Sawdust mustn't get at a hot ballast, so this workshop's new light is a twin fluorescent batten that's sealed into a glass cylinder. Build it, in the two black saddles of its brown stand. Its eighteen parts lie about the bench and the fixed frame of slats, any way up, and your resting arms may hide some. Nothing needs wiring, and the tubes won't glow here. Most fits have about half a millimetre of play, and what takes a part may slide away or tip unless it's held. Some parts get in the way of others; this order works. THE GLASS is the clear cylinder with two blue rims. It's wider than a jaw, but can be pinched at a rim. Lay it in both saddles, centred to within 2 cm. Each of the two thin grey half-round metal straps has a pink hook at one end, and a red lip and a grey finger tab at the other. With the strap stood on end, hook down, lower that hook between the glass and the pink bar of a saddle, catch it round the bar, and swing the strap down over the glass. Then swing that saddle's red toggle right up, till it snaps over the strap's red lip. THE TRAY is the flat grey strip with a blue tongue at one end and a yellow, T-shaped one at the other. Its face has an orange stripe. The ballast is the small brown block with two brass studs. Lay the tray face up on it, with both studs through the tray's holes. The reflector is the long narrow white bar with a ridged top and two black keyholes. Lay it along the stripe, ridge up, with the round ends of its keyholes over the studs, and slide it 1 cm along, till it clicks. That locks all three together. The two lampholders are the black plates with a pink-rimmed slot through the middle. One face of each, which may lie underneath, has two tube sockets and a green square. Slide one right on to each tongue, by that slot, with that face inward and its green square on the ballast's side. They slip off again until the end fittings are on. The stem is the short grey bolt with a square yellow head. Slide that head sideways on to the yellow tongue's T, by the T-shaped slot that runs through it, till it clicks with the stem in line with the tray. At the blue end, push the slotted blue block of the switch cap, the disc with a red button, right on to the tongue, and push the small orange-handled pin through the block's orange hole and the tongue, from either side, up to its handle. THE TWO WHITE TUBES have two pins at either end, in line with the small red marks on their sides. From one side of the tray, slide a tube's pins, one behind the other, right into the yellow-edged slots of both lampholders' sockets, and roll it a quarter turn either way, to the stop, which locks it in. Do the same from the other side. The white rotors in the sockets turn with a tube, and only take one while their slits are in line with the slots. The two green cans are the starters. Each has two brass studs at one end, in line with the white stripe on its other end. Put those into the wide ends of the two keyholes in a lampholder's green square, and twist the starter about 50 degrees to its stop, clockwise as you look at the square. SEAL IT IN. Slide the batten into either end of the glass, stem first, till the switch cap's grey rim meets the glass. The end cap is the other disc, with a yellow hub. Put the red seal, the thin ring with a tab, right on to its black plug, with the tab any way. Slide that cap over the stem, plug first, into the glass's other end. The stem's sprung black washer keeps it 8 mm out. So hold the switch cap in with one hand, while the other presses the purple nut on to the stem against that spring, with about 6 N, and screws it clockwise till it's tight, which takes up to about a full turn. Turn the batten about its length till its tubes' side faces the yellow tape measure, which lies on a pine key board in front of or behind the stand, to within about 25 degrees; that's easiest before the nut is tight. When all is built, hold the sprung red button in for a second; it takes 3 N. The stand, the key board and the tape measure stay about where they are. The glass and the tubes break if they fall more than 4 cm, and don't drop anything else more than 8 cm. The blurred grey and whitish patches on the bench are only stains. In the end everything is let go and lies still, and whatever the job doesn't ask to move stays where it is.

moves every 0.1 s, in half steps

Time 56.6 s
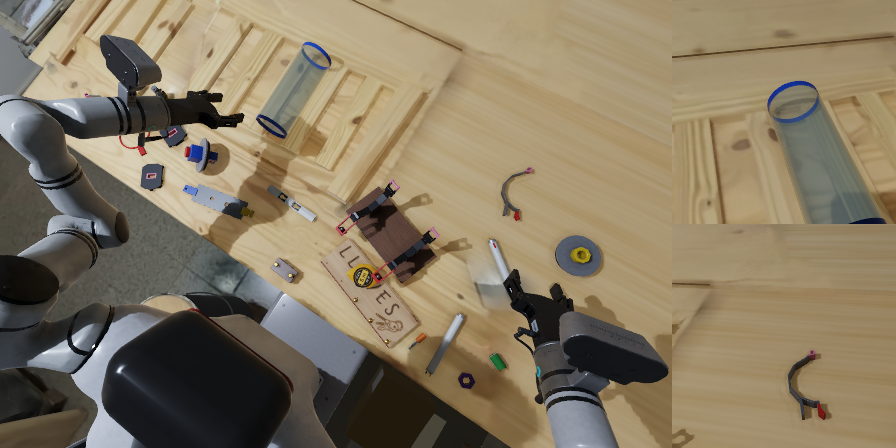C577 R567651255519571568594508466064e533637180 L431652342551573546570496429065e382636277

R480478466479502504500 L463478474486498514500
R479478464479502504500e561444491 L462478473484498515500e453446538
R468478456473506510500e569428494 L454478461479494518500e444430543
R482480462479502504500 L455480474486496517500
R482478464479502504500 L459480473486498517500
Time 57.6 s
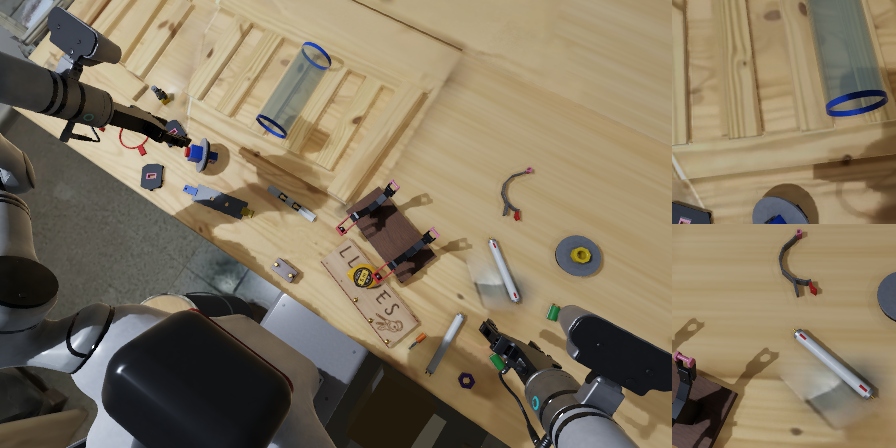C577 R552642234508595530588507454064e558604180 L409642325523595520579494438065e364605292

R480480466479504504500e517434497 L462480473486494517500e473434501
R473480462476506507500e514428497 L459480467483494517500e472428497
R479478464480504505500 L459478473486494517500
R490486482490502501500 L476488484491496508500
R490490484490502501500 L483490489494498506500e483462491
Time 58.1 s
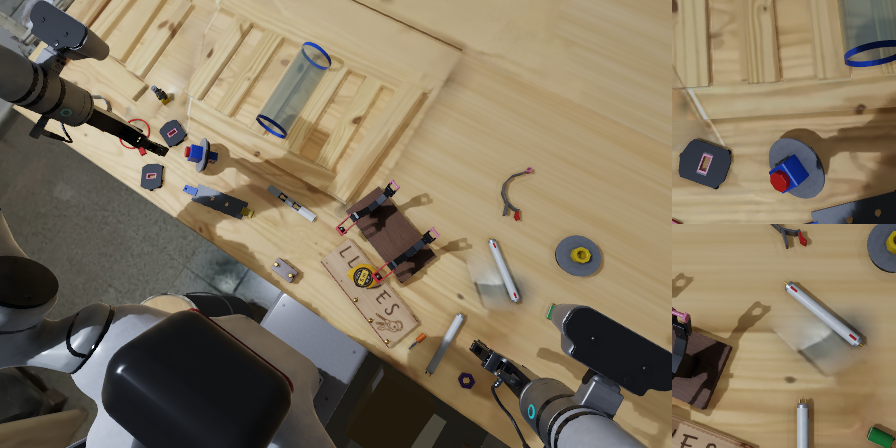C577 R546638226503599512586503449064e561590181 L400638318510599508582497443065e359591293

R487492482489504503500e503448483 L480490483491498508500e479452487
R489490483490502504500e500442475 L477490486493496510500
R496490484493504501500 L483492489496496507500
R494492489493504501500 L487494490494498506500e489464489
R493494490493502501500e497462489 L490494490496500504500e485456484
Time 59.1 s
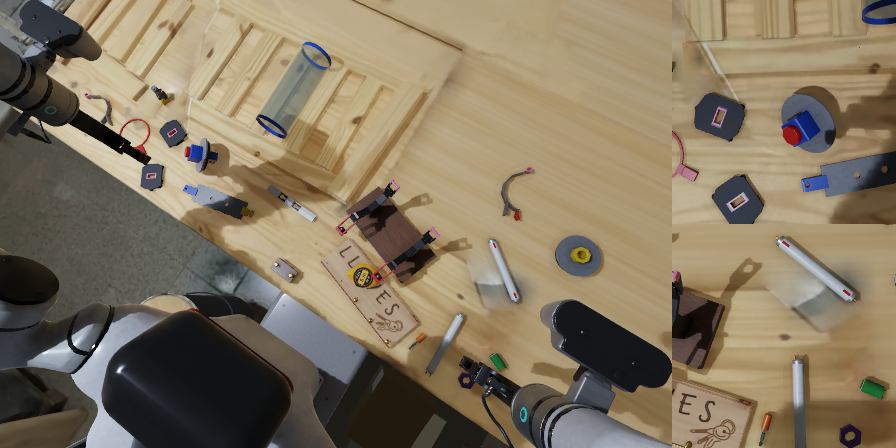C577 R542635220500600500584500446064e560574177 L394635313500600500584500446065e354575288

R504496499
hold
hold
hold
hold
L517516511513498493460
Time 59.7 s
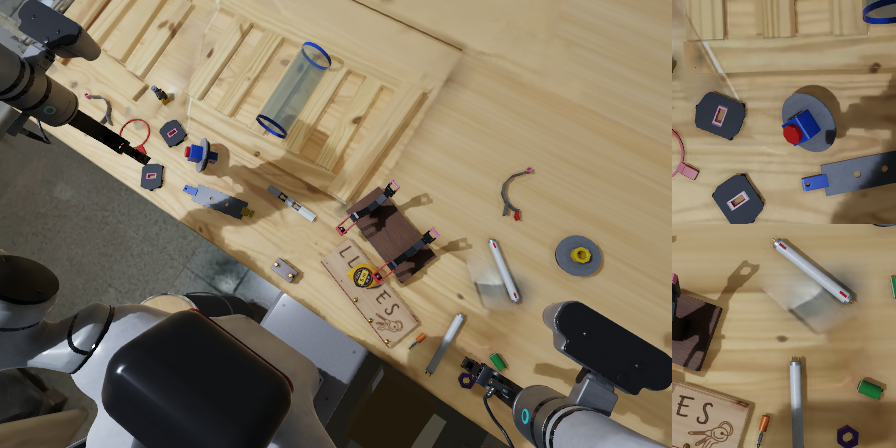C577 R542635220500600500584500446064e560572176 L394635313501600502584500446059e353575286

L534532523526498486460
L539540526530500482465
L539540526530498482484e471550464
L535538533527498482494e476554464
L534534543530498482500
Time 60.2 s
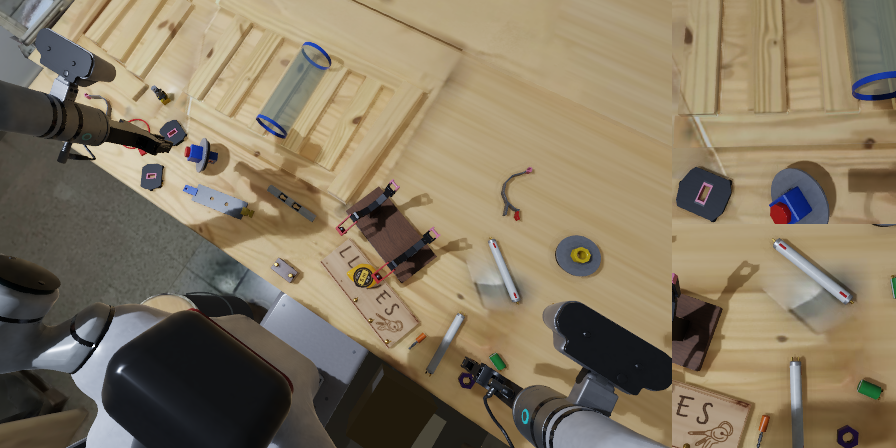C577 R542635220500600500584500446064e560572176 L404644322516594529585501447018e347587279

L528530554527498482500
L522526560521500485500
L516522557518498487500
L517532551520496486500
L517542551521496485500
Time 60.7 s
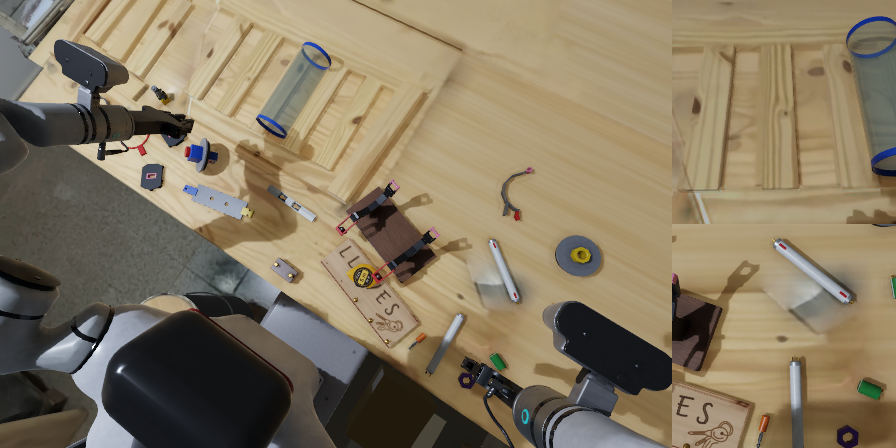C577 R542635220500600500584500446064e560572176 L410652336527584548585502448018e347603271

L515542541518498487500
L521546530518498487500
L527558524521498485500
L525550514517498486500
L530542496519496485500
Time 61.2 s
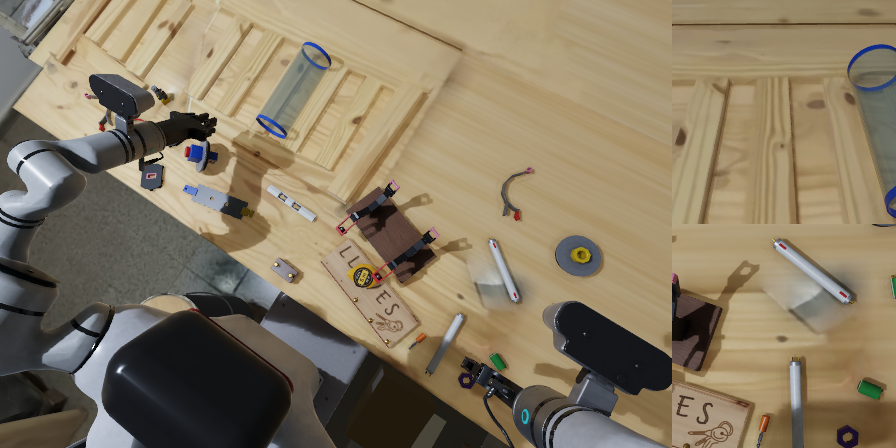C577 R542635220500600500584500446064e560572176 L416664343536570562586502448018e352622256

L537534486521498485500
L536530482514498486500
L526506486513496490500e540538435
L521496485511498492500e536526445
L521490485510498493500
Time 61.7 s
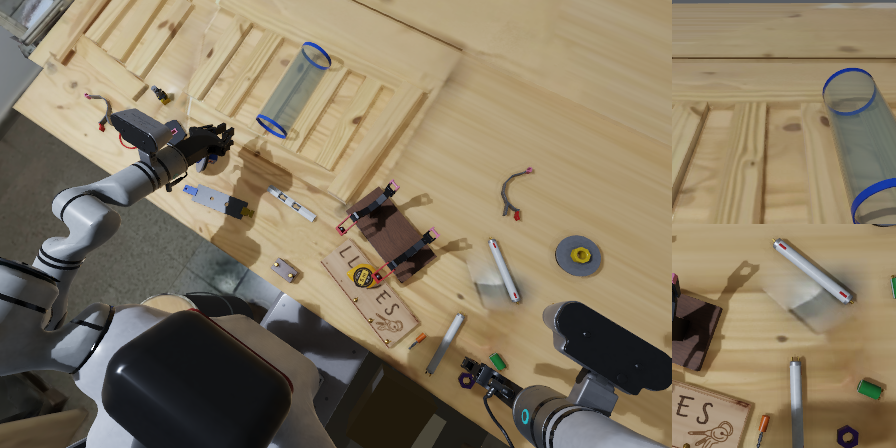C577 R542635220500600500584500446064e560572176 L423667339542558570586500449018e360632239

L514492489507498496500
L513492490506500494500
L509496492504498496500
L510496493506498497500
L511494494506500497500
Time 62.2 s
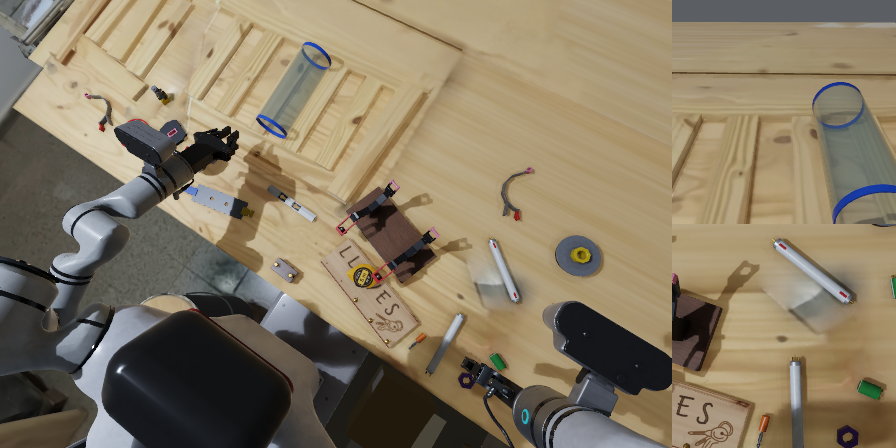C577 R542635220500600500584500446064e560572176 L427666336543552574586500450018e365634232

L509494494506500497500
L506496494
hold
hold
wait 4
L511518523
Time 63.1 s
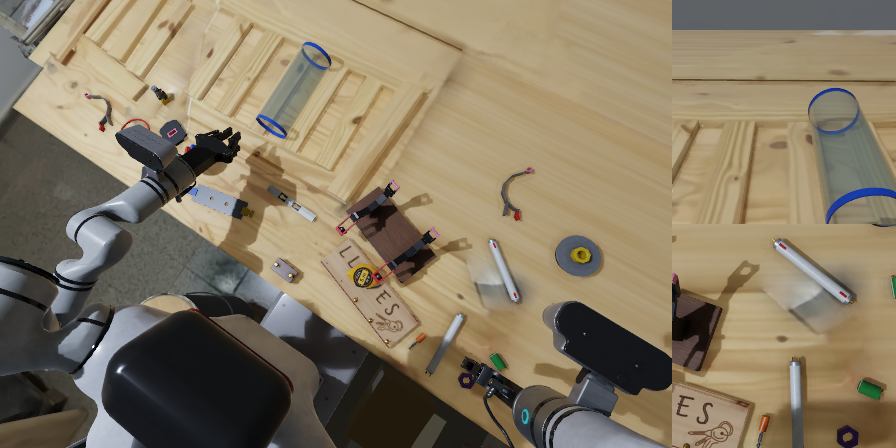C577 R542635220500600500584500446064e560572176 L428666336543550575586500450018e366635230

L522536543501500499500
L521530536
L524526536
L527534541503500497500
L520522528
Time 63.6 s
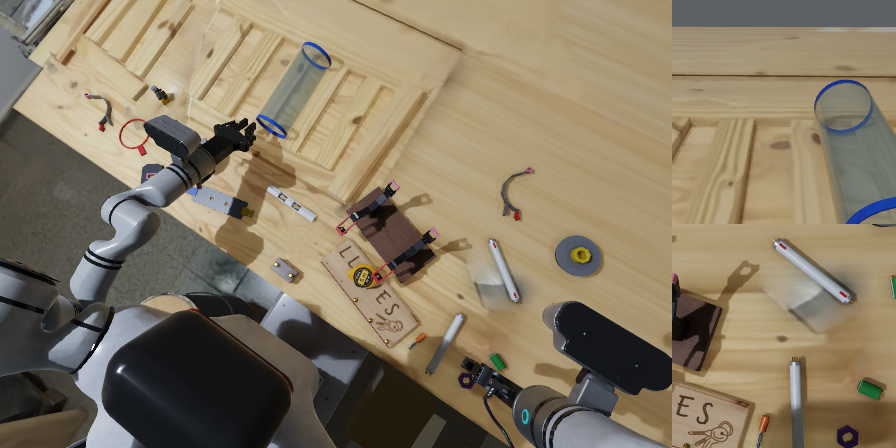C577 R542635220500600500584500446064e560572176 L433674345544549575587500450018e371639237

L517514523e503504528
L517516528e503506534
L511514520
L511508517
L510510518
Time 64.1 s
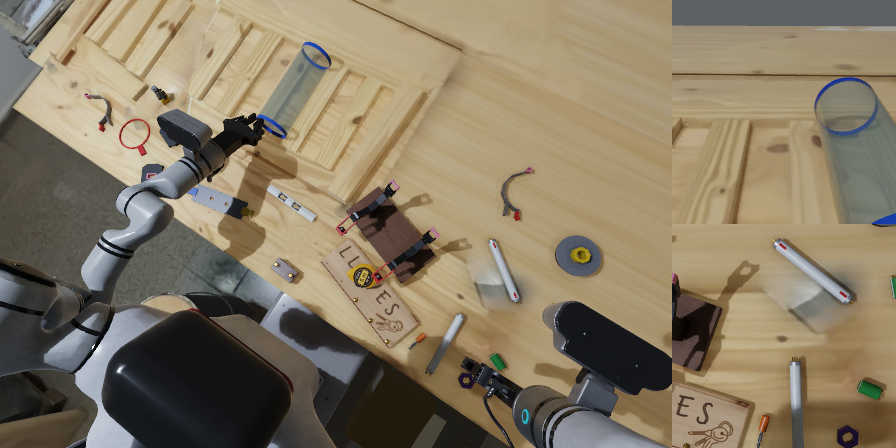C577 R542635220500600500584500446064e560572176 L437678351544549575586500450018e373641243

L510510518
L506506511
L504506510
L506506511
L507506513
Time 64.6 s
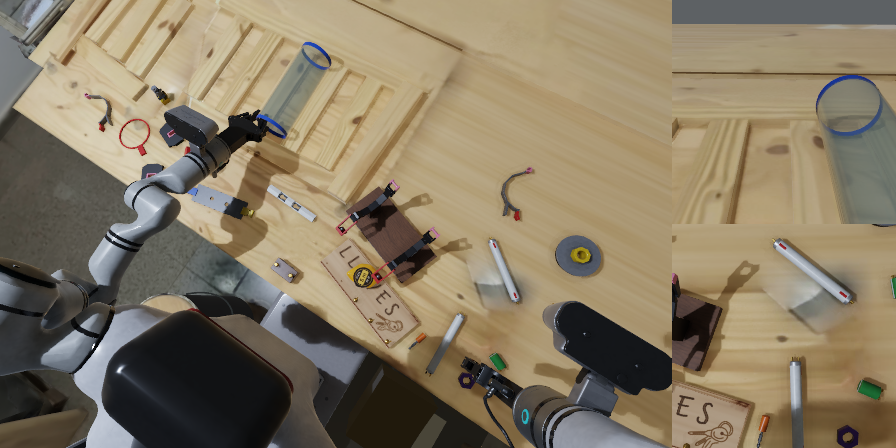C577 R542635220500600500584500446064e560572176 L438680353544549575586500450018e375642246

L507506513
L506508511
L504506510
L501502504500500500483
L500500503500500500483
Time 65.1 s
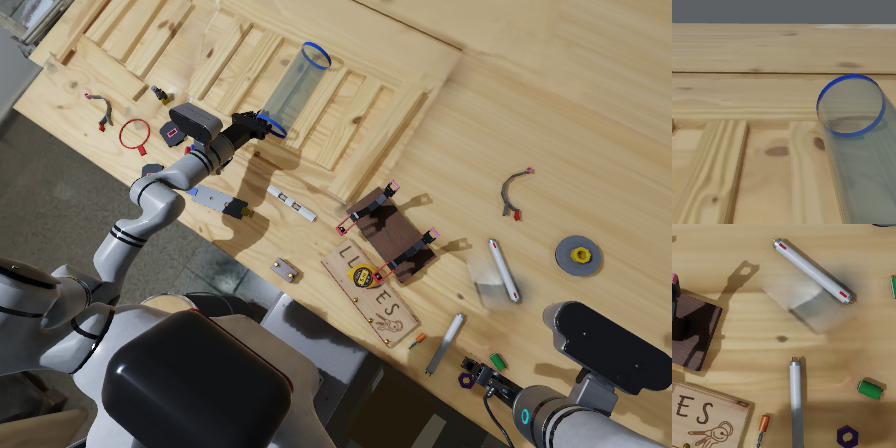C577 R542635220500600500584500446064e560572176 L439681355544548576586500450006e376642248

L499500501500500500493
hold
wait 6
L503478500500502500498
L506454500501504501498
L520436509506514506498
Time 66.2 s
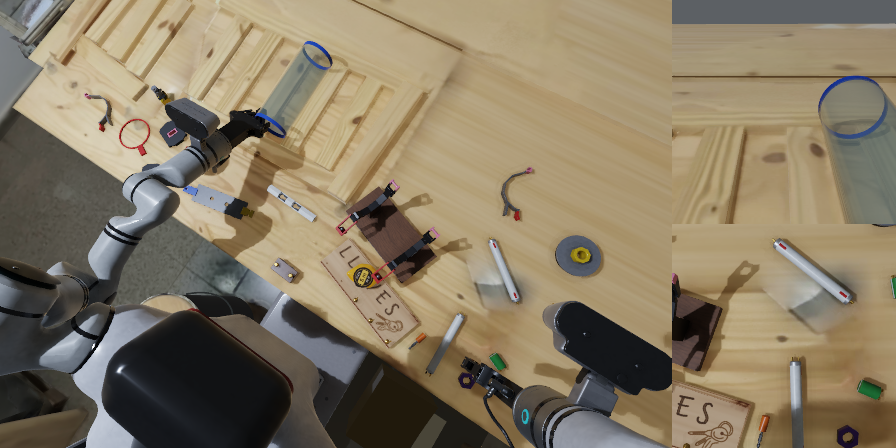C577 R542635220500600500584500446064e560572176 L440678355545550574586500448004e374642249

L531428517510524507498
L538426519514530509498
L544426516515532510498
L547428510515534510498
L545430506517534509498
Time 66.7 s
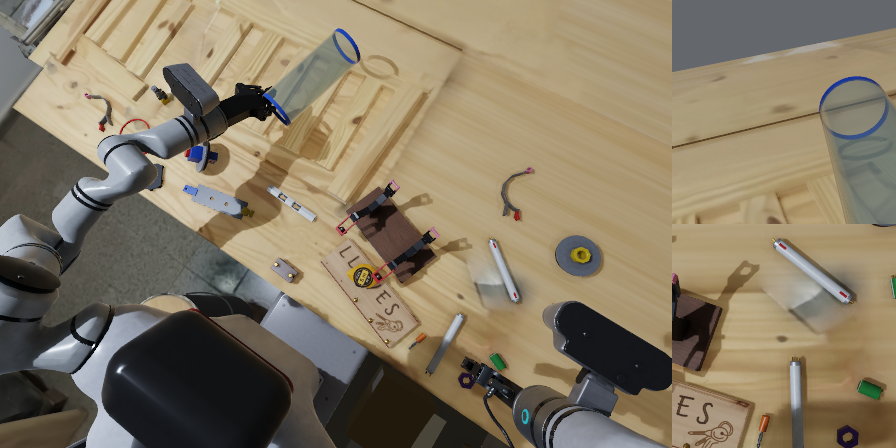C577 R542635220500600500584500446064e560572176 L451661357561547563566514426004e363629269

L542436503518532507498
L544438499518532507498
L545440495520532506498
L545440492520532506498e490442544
L544444488520530503498e495448538
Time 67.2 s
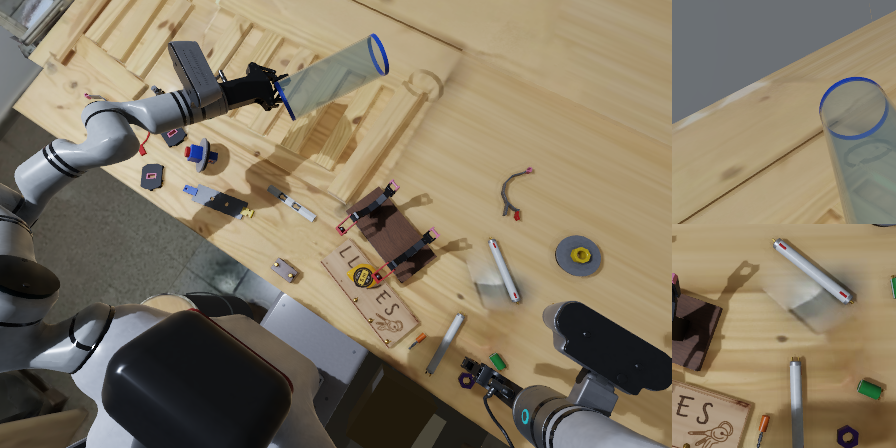C577 R542635220500600500584500446064e560572176 L461649355573544551542530414004e358614281

L547446482518530502498
L544450479520528500498
L544448479520528497498
L544456474518528499498
L544456471517528497498
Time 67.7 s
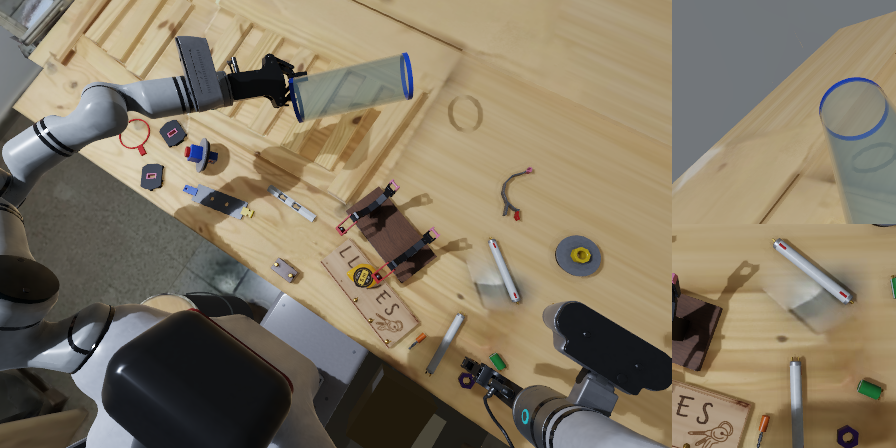C577 R542635220500600500584500446064e560572176 L472639349585539537516548413004e359606288

L546460466518530496498
L546462464520528495498
L546462464520528495498
L546464464521528493498
L543464464520526492498
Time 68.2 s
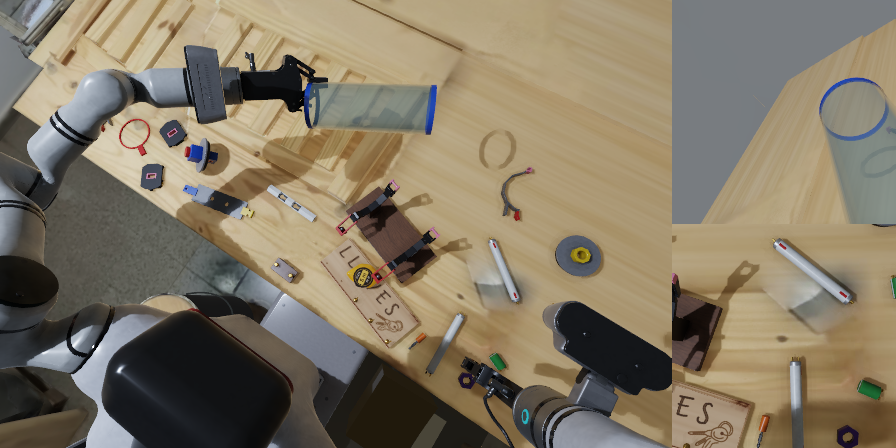C577 R542635220500600500584500446064e560572176 L484631338593531518492566426004e367613290

L541468459520526492498
L540468461521526490498
L539472459521526490498
L537476458523526489498
L533478456521526487498
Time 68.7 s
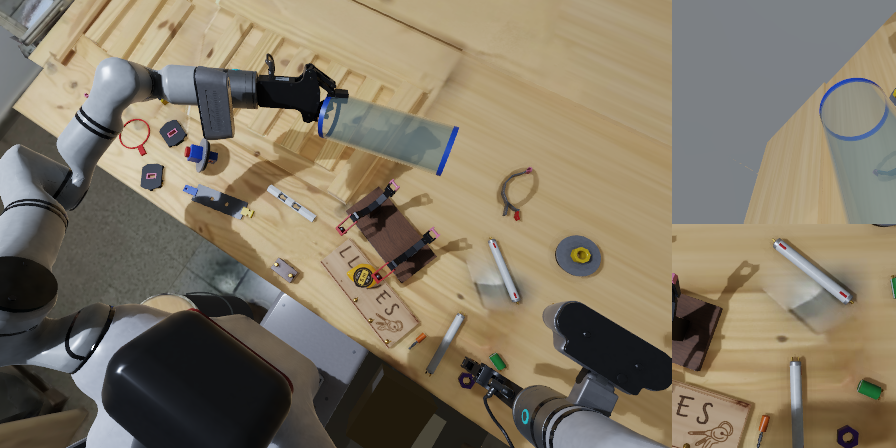C577 R542635220500600500584500446064e560572176 L492626329597524502481581444004e375618292

L530482456521526485498
L527484456521524485498
L524492454521524485498
L520494452523524483498
L516500453520522483498
